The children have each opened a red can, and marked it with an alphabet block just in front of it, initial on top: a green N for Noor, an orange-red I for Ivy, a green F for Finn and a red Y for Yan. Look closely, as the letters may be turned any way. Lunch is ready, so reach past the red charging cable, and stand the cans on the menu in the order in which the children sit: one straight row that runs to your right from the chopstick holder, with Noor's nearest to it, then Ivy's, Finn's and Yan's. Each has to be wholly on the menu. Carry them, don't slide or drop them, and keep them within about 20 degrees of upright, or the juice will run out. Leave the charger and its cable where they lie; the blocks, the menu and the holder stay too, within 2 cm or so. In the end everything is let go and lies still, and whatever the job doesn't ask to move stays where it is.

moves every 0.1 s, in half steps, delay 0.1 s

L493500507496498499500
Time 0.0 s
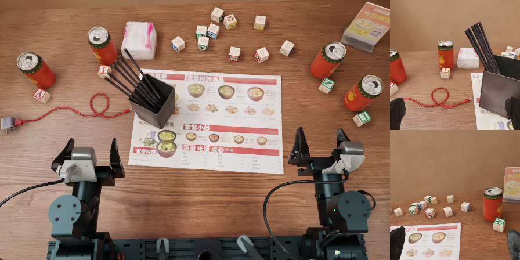C572 R567672302497503600599516502094 L441678299500512599600502500094

L485500514492498501500
L469500529484494499500
L459490539482494499500
L441476559476494500500
L430464573472494499500
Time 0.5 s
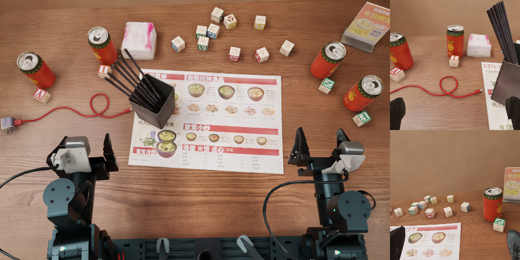C572 R567672302497503600599516502094 L434684304493527596600500507094

L415464593464492498500
L405464605462490497500
L391464611460488495500
L385466612458484495500
L382468618462484495500
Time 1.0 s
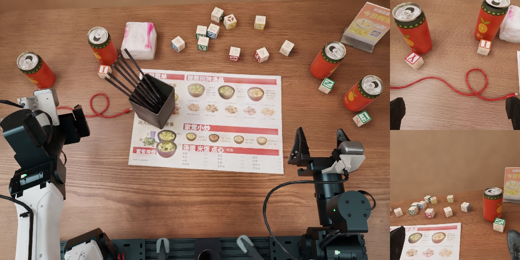C572 R567672302497503600599516502094 L416686322487562577598497518094

L379478623466482498500
L387502610472484499500
L399516602478484500500
L424518576487488502500
L443516559495490505500
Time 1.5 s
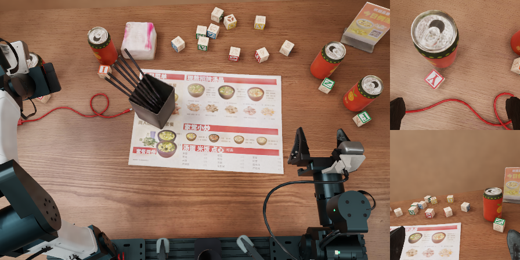C572 R567672302497503600599516502094 L397690343487582556596497527094

L462500532501494504500
L472488520503494505500
L477480514505496505500
L477480514505496505500
L478480512506496503500
L478480512506496503500
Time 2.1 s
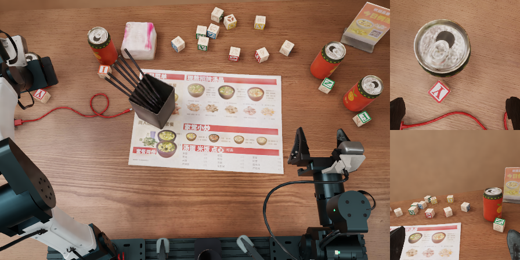C572 R567672302497503600599516502094 L394693348486583553596498528094

L482486509
L491496505
L496502501
hold
hold
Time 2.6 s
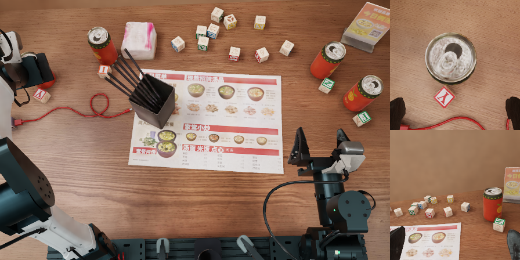C572 R567672302497503600599516502094 L391691349484582554595499530094

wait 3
R507500505494502499500 L494510509
R516498511486504498500 L489522518
R537496523470508497500 L480548533
R551474533462510495500 L476566543
R563464546450510495500 L481570541
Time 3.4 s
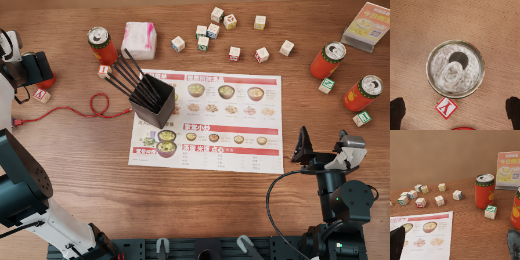C572 R572677304503518598599515494094 L389696353483582555595499530094

R569470557444506494500 L487566538
R576472564442506496500 L491546531
R580472567442506496500 L493530527
R583468569441506498500 L499514516502500500481
R589464572443506498500 L502504511502500500481
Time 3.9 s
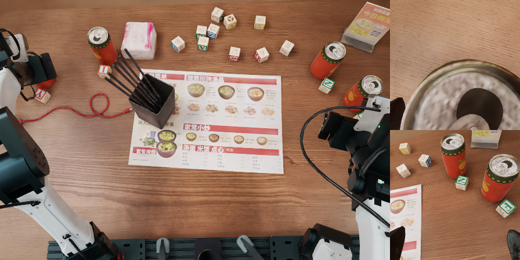C572 R587679313510566574597511477094 L385708359484583554595499530089

R598482578445508499500 L503498507500500500466
R605498583445510499500 L503498507500500500475
R600530580449510501500 L499484516500500500487
R596550578455508500500 L498468526500502500487
R571548559472506497500 L492438533502502500487
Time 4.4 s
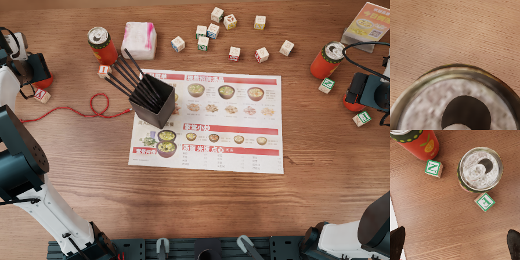C572 R604684327505594534595506469094 L385708360484584553595499531064

R553538546487502496500 L492412535506502503490
R532512526497502495500 L498410526508502503490
R523494518 L504418515508502503490
R520488514503500494500 L508450503
R518488513503500494500 L508464503
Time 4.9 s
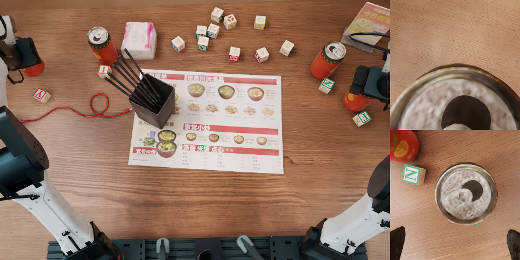C572 R609692333505597524594504467094 L383697364484584552595499531064

R516490513503500494500 L507466507506502503490
R516490511 L507466507506502503490
R515492509 L507466507508502503490
R509496506 L505472505506500503490
R506500503 L504474503506500503490
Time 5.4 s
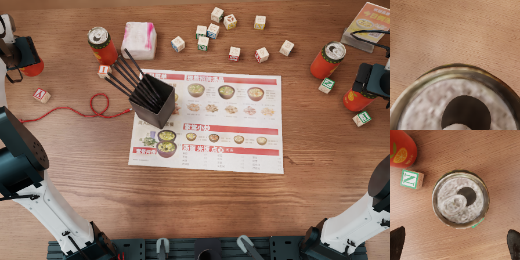C572 R611690334507597525594502467094 L383696364484584552595499531064

L504474503506500503490
L504476503
L504482503
L504494503
L504504503
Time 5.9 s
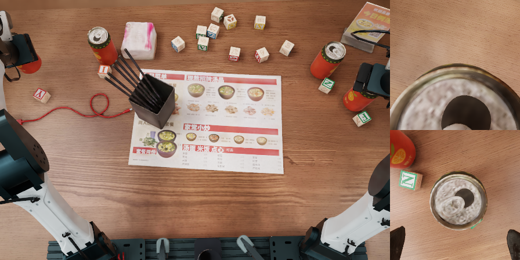C572 R612690334507597525594502467094 L383692364483583554595499531064

L502506500
L502506498
L500506498
L500508498
L500508498
L500508498
L501508496
L500508498
R503510507 L515504486498504500490
R504520511 L527502474498508500490
R507544516 L557494451498514500490
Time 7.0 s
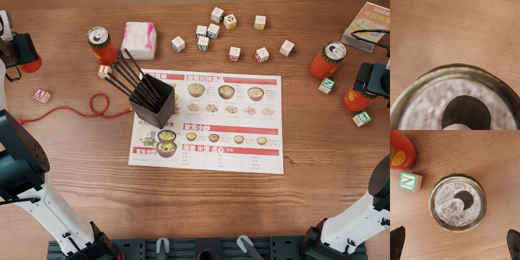C572 R612691335507596526594502467094 L384693363483582554595499531064

R507560516 L576482438500522500490
R504568511 L602474418502530500490
R498570502493502505500 L618474407502536500490
R493564495491502505500 L630484397500538498490
R492558490491500505500 L632490397500540498490
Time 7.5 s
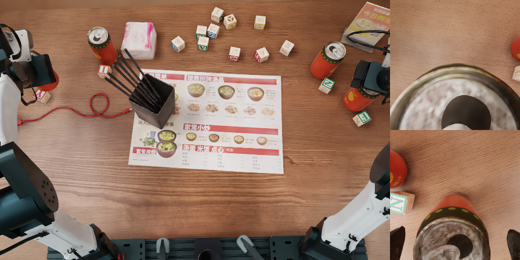C572 R615699341509595529594501467094 L401689347489583555598500519064

R490542486491500505481 L632498397500540498490
R487532483491500505481 L632502397500540498490
R487526481491500505465 L636506396499540496490
R487524481491500505474 L636508396497538495490
R493508495491500505487 L639510400495536495490
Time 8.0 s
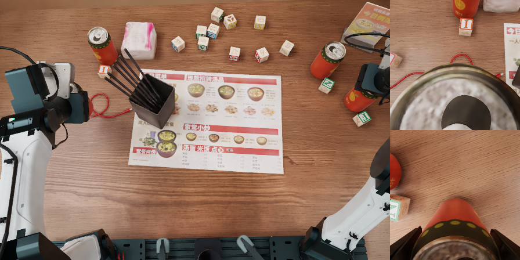C572 R616702342509595528594501467063 L428685324501581558600501496064

R497492506493500505487 L640510405494536497490
R503460517495500503487 L642508417494532497490
R504432523 L641508427492526499490
R504416523 L641504447490522500490
R503416519509500495490 L638502463489518502490
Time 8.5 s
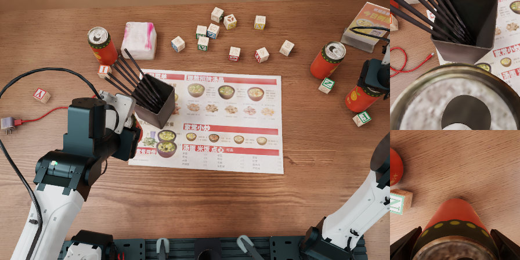C572 R616698343506597522594502467063 L462682307521580556594500465064

R499446508507500497490 L640496490491516503490
R497464506 L643482517496514501490
R497470506 L647480540500514502490
R497470506 L651486553500516500490
R497470504 L649504563500518502490
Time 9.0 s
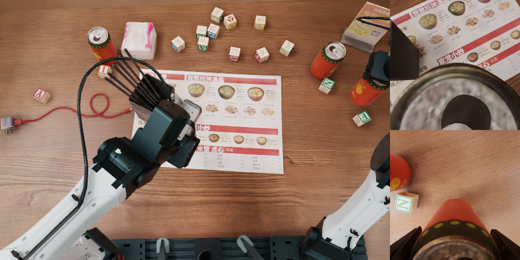C572 R616693344506597523594502467063 L494681304531582547584499446064

R499470506 L649518567500522502490
R499472506507500497490 L646536568500524502490
R499474506 L646550568500528502490
R498480502 L643566567500532502490
R498482502 L641578565500534502490
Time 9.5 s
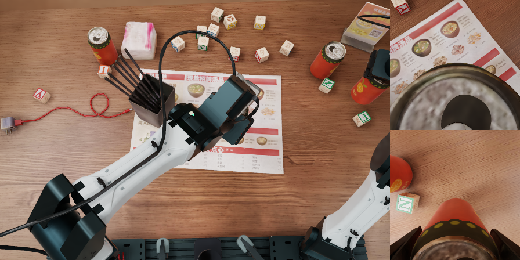C572 R617691344507597524594502467063 L524687318538582544576499435064

R498488502 L626586556497532504490
R498496502 L613590548498532502490
L582582532498526502490
L559574520498520500490
L538558513498514500490
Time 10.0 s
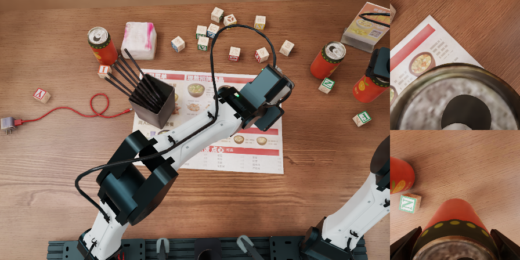C572 R617689344507596525594501467063 L545703329543582537566500425064

L533548510500510500490
L523534506498508502490
L520526503498508502490
L516518503498508500490
L512520500498508502490
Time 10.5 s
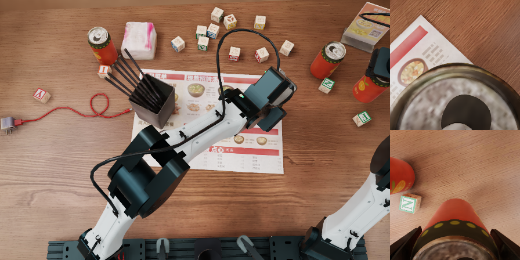C572 R617689344507596525594502467063 L548708330544582537564500423064

L512520500498508502490
L512520500498506502490
L510518500
L506514499
L503514496
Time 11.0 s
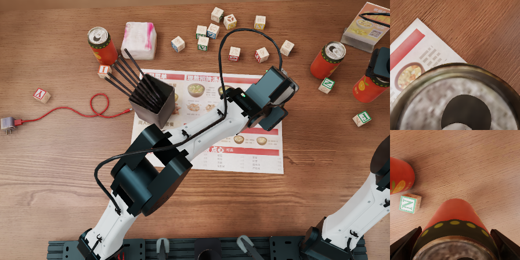C572 R617689344507596525594502467063 L549708331545582536563500422064

L499514496
L499512496
L499512496
L497512495
L497512495
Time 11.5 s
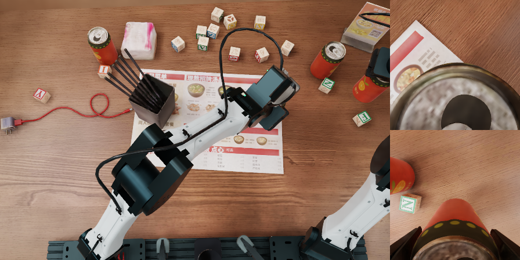C572 R617689344507596525594502467063 L550708331545582536562500422064

L497512495
L497512495
L497512495
L497512495
R487500492498492500490 L497512495498500502523
R473498483498486500490 L497510495498500502523
R443494466498470500490 L496508497498500502522
R415492453498454502490 L496488501502500498508
R385490437500436500490 L486468498
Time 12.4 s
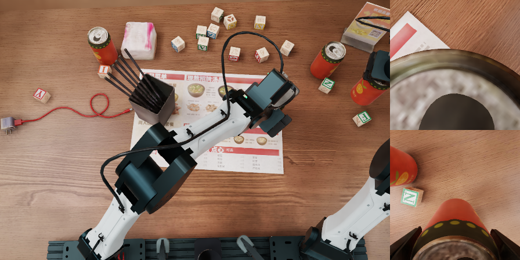C572 R613689341507597525596501472063 L550712330544583534561499421091

R366494428500424502490 L477454490
R352500417499418504490 L458414483503498496500
R350504415499414504490 L443374480505496495500
R351512411499412504490 L423344497510492492500
R351514411497412504490 L406336514512486490500
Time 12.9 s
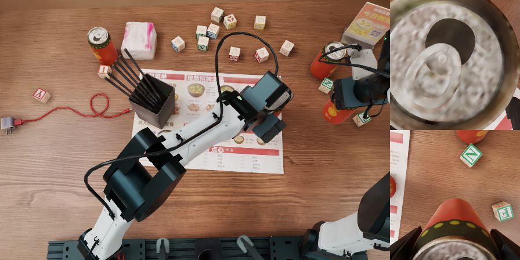C572 R587685326496596526599499517063 L543706324541586531561499421093

R351514413497412506490 L381358544510480492500
R350514415495412505490 L365380564509476493500
R353514426493414505490 L363396578507476495500
R353514436493416505490 L366398582509478495500
R359520459493418505490 L373390590514482492500
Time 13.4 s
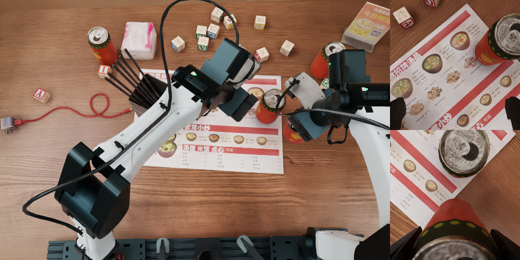C572 R557684313483596522574498567063 L519686333536586536573498431093

R364528474491418505490 L374378594518484489500
R380536503489422502490 L370376591518486491500
R387538531491426503490 L367382587518488491500
R412536550495442503490 L366396584517488493500
R433534557497454506490 L364420582513490496500
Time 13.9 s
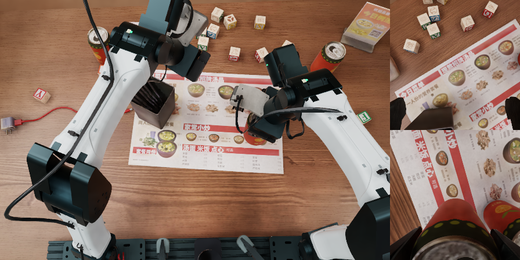C572 R533688313476597508534501594063 L491670350533584544582498443093

R462542565497470506490 L360442579509490497500
R482552568497478506490 L357452577508490499500
R495558552495486505490 L352462570508488499500
R503558539495490505490 L349470565510488500500
R506548523495494505490 L357496550508490501500
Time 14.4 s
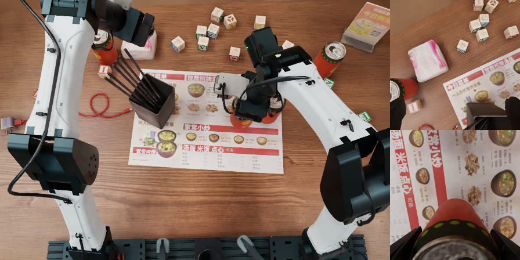C572 R527697327475597504519501598063 L461662365528583548589497454093

R503542517497494506490 L364520537506492501500
R501530506495494505490 L382556514502494502500
R500524498493496505490 L394582504502494502500
R499520494491496505490 L418608484495496503500
R499520494491496505490 L438594473
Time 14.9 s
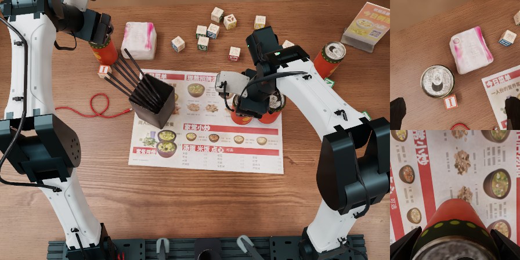C572 R528701330475597506518499598063 L435678372523584549592497462093

R499520494491496505490 L463550481506500503500
R499518494493496505490 L477516490508500503500
R499512494493498505490 L484480497512500502500
R497512493493498503490 L486466500512500502500
R497512493 L486458498512500502500
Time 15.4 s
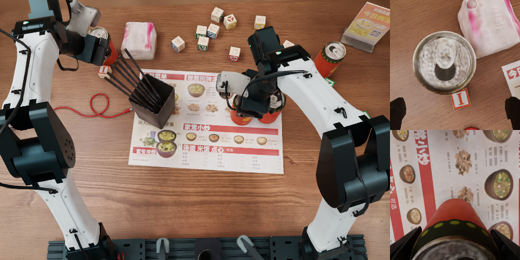C572 R528702330473596504517501598063 L431696369522587545592496462093

R497512493 L486454500512498502500
R497512491 L486454500512498502500
R497512491 L486456500512498502500
R497510491 L488462500510498502500
R499510494 L490478498
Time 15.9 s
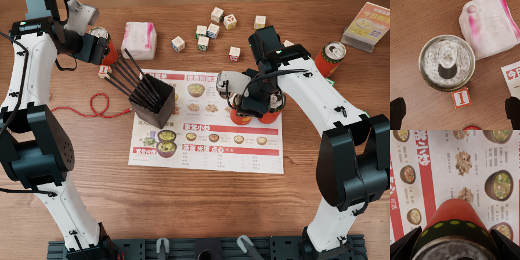C572 R528702330472596504517501599063 L430692369521585548593498462093

R501510494 L496496499
R501510494 L498506500
R501510494 L500506500
R501510494 L500506500
R501510494 L500506500
R501510494 L500506500
R501510494 L500506500
R501510494 L500506500
R501510494 L500506500
R501510494 L500506500
R501510494498500498523 L501518508
R501510494498500498523 L503530517
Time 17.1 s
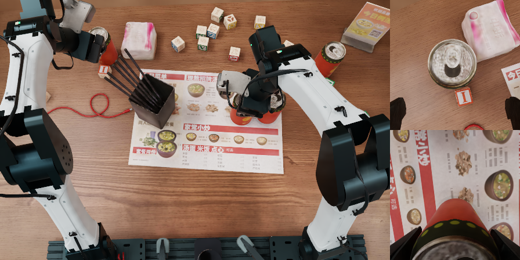C572 R528702330472596503517502599067 L429690369521584550593499463093

R501506494498500498523 L507554532
R500492498502500498508 L513580543
R504472503 L518586546
R507456505 L519572544
R517420505506504499500 L521544540
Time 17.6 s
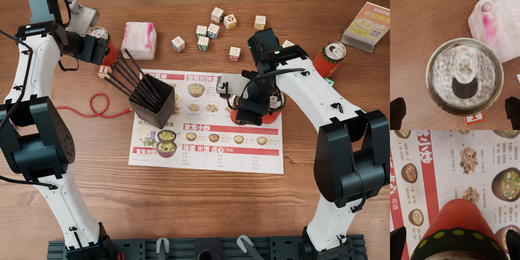C572 R528704329473596499517506598092 L428702374521585549593498463093

R524384514514508502500 L521524540
R533368500518522501500 L515508533504498501482
R541362489520536501500 L512502526504498503482
R550384482516550499500 L510498522504498503466
R558412482513560498500 L511496520504498503474
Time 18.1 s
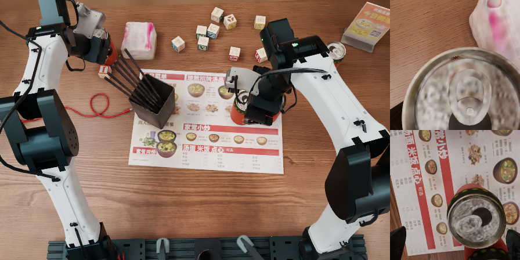C572 R532688324473596501525506597092 L430707377522585548592497462069

R577448501505570495500 L509496520504498503487
R591472512499576494500 L509496520504498503487
R610490544499582494500 L507496516502498502487
R623496564501584494500 L505498509
R626500579503584492500 L501482518
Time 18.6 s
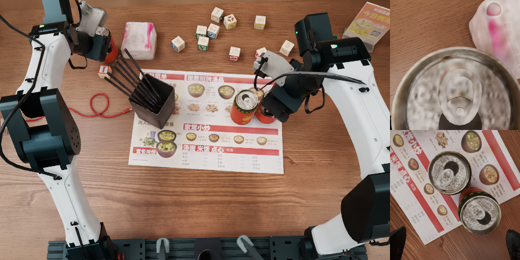C572 R547680326476596513563505578092 L431707379521585549593499462064

R623502588503580492500 L497466528
R620496592505580493500 L496436532
R624492593507584495500 L497412530
R628494595507586493500 L499412518506500499490
R630496596507588493500 L501422508508502499490
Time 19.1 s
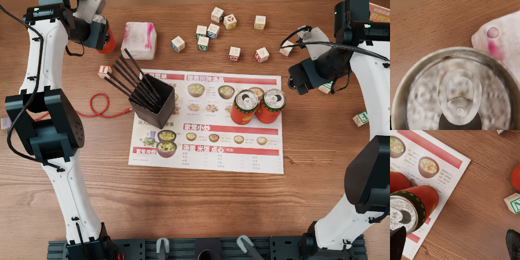C572 R569684341486597520592505539092 L431699384520586548593498463064

R622502592505584493500 L502456498
R615506585505578493500 L503480496
R591508562505562493500 L503488496
R570512543505546493500 L503490496
R546498526505530493500 L503490496
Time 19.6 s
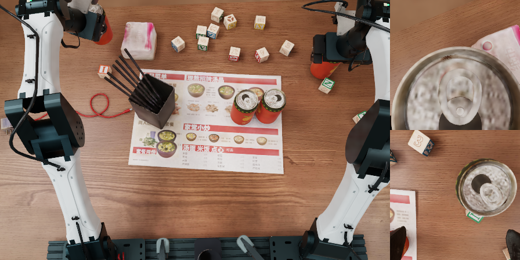C572 R587690357496597523600505496092 L430692384520585550593499463064

R537486521508520491500 L502490498
R532478516508514491500 L502492498
R530476515508512491500 L502492500
R530478515508510491500 L502494498
R528480513508510491500 L502494498
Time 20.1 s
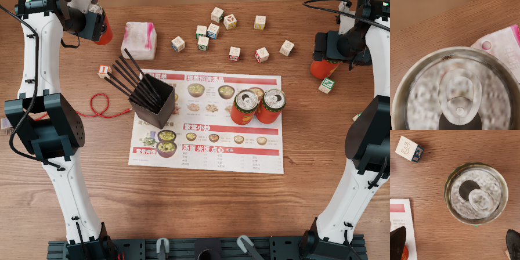C572 R589691359498597523599505489092 L431692384520585549593499463064

R523486508505508493500 L502494500
R515490505503506494500 L502496500
R508492503 L500496500
R504496503
hold
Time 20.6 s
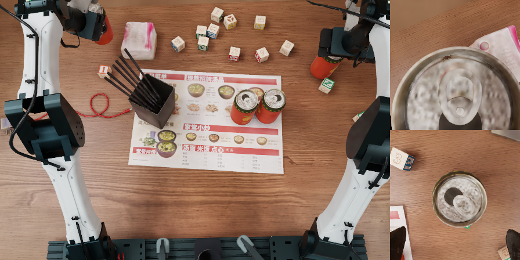C572 R592689360503597526599501485092 L431692384521584549593498463064

hold
hold
R501510504 L505484495500498500490
R503522509 L510472490
R505550515 L524442478500494500490
R505576515 L540412470502492500490
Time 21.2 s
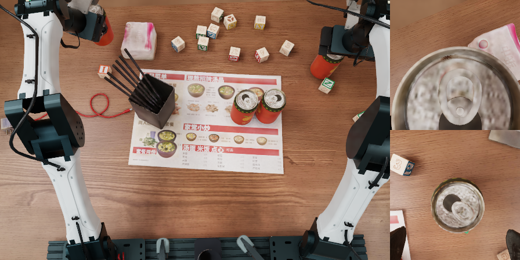C572 R593689362503596529599501485092 L431692383522585548593497462064

R503588509491498503500 L562374460506490501490
R500590500487498504500 L575346456511488504490
R498576498489498504500 L587354456513494504490
R497564495489498502500 L590378459511498504490
R495544491491498503482 L607420458508514501490
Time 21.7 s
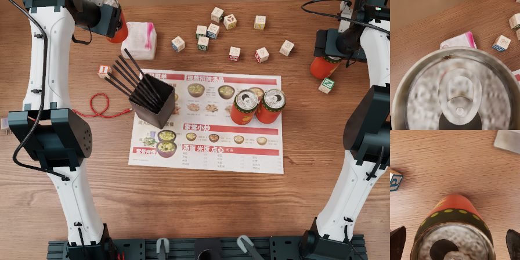C572 R594700368504595530599501485092 L447674375523585547592497461064

R494534487491498503482 L619452458504528503490
R495528485491498503466 L632476452504546503490
R495526485491498503475 L639488445504560503490
R495526485491498503487 L637500439504570501490
R495526485491498503487 L632514430502576500490
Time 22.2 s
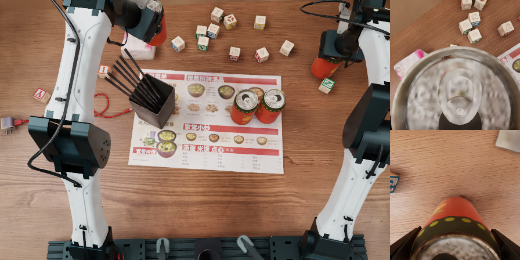C572 R594702368504596529599501485063 L474669368534585541578498438064

R495524485491498503487 L619538413500578500490
R495524485493498503490 L612552404500580500490
R496508499493498503490 L596566393502578498490
R500492512491500503490 L584570389505576497490
R502462521 L567574382505570497490
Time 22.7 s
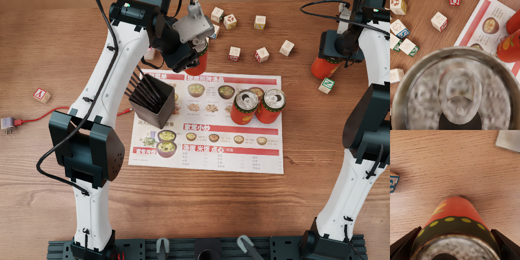C572 R594702368503596528599501485063 L498682351549585518539497408063

R504436523 L559580380505564497490
R501418516506498499490 L545580392503554496490
R501400516515498496490 L535578407501546496490
R503404519519498495490 L523562437501530496490
R504422521521498496490 L518550456501520496490
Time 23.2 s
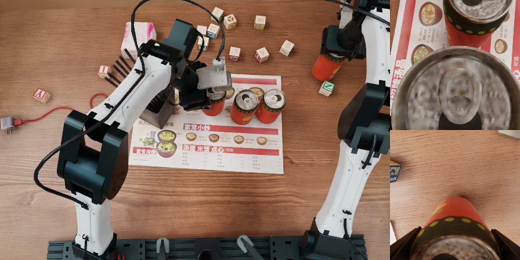C572 R594698367501598517599502484063 L508701333553585500504498400063

R503434519519498497490 L515534474501512496490
R503436517517498497490 L512532480496508497490
R503436517517498497490 L507526481494504499490
R503436517517498497490 L504526478492502501490
R503442517517500497490 L502526476492502501490
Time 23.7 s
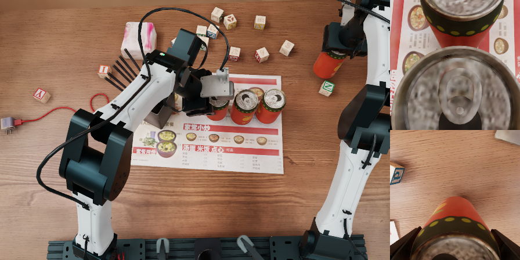C572 R594696367502598519599501485063 L511704332555584501498502400063

R502452511513500498490 L500526478492502501490
R501460506511500498490 L500524478489502502490
R499468506509500497490 L500522478489502502490
R500480502 L501520480492502501490
R500496502 L499518484492502501490
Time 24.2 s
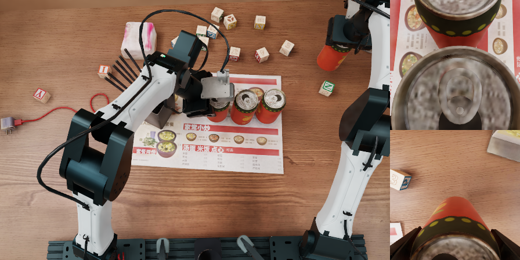C572 R595689369503597525599501485063 L511705331555584499497501400063

R500506502 L500514490
R500508502 L500506498
R500506502 L498504498
R498508500 L498504500
R498508500 L498504500
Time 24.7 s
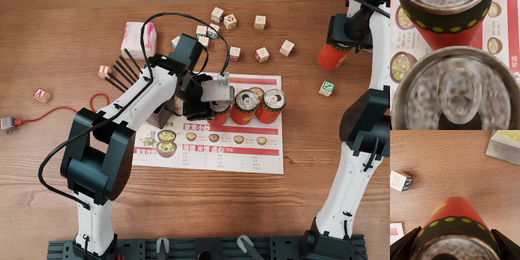C572 R595689369503596526599501485063 L511707329555583497497499400063

R498508498 L498504500
R498508498 L500504502
R498508498 L498504502
R498508498 L498504502
R496508497
R496508497
R498508498
R492506488498496502490 L500504502500498502523
R487506480498494502490 L500502502500498502523
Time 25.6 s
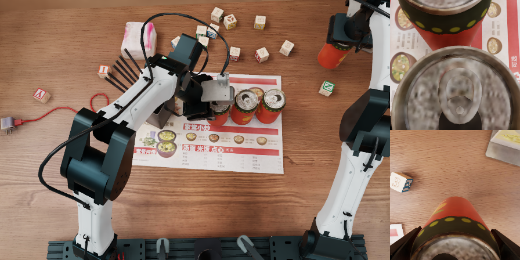C572 R595689369503596526599501485063 L511707329555583497496499400067

R479498460498486502490 L500500502502498502522
R470480448504480501490 L499488504504498501508
R454466417506468499490 L493470507
R438466390506456501490 L484456511
R424472367504446503490 L467424513506496499500
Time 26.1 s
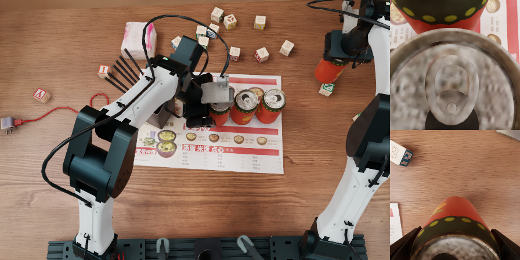C572 R591691357501597524600500494063 L510709327554584493496494400093

R414480365504440503490 L456390519513494496500
R410490363504438503490 L440370506517482493500
R408496364504436503490 L437362489522470492500
R401498371503434505490 L428380445515452495500
R395500378503432505490 L422408411504434499500
